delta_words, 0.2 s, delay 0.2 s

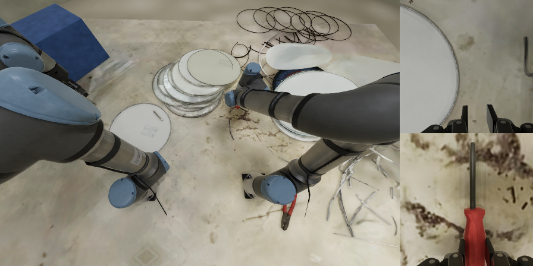R 275 740 498, 0 100 0, -54 -1 -84, 25. L -623 536 419, 0 100 0, -87 0 49, 25. Camera 772, 2 94 34, 100 -2 0

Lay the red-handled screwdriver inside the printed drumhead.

R left 94 up 71 near 19 cw 2 close 25 L right 0 open 1
